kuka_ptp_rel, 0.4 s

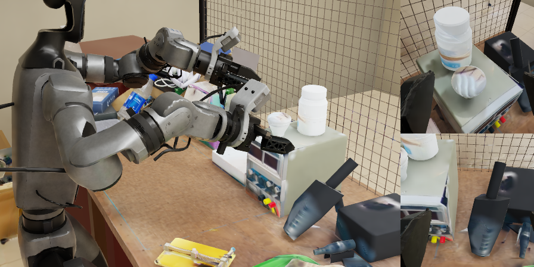R joints 0 -73 -31 -16 84 45 -5, 334 -294 215, 92 9 -39, 10 -100 -1, 79. L joints -95 9 -39 17 -87 49 55, 383 -137 273, 80 -49 -34, -53 -85 -1, 70. Camera -120 -972 555, 38 84 -38, 91 -41 0

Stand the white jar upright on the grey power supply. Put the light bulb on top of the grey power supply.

R: GRIP(79.8)
L: PTP_REL {A1 -0.02, A2 0.09, A3 0.10, A4 -0.19, A5 -0.17, A6 0.13, A7 0.18}
L: GRIP(71.5)
